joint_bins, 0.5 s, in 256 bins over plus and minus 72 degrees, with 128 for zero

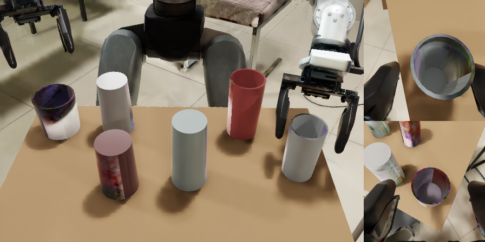R joints 17 -46 -7 -20 38 39 20, 264 -239 56, 73 27 -63, 35 -94 0, 74. L joints -39 32 -32 43 -33 24 -15, 418 153 -3, 71 -29 -64, -38 -92 1, 73. Camera 806 -57 374, -75 5 -66, 8 100 -1

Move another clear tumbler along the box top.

128 128 128 128 128 128 128 252 128 128 128 129 128 128 128 255
